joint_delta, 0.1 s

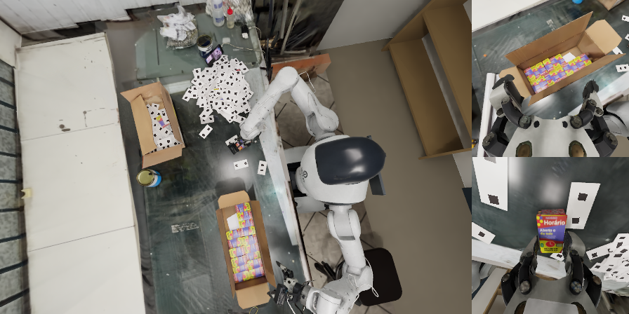R joints 27 -28 -34 -111 7 18 63, 388 -268 54, 12 7 -99, 49 -87 0, 49. L joints 114 -29 -162 -117 -9 -19 -80, 356 442 347, 75 -32 -58, -40 -92 0, 120. Camera 475 48 1388, -2 -17 -99, -99 12 0

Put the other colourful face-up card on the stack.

R502502500499500499502513
